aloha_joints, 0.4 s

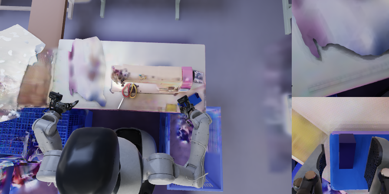R joints -109 -45 117 -103 -41 -40 54, 348 -430 46, 50 31 -81, 53 -85 0, 47. L joints 109 -79 -122 -134 52 -30 -60, 355 347 173, 79 -20 -58, -28 -96 -4, 121. Camera 221 -167 1245, 14 1 -99, 4 -100 0
[1.898, -1.386, -2.138, -2.337, 0.915, -0.529, -1.055, 1.00, -1.911, -0.786, 2.044, -1.802, -0.709, -0.697, 0.949, 0.39]

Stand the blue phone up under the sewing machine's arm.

[1.898, -1.386, -2.138, -2.337, 0.915, -0.529, -1.055, 1.00, -1.932, -0.753, 2.006, -1.786, -0.738, -0.674, 0.874, 0.38]
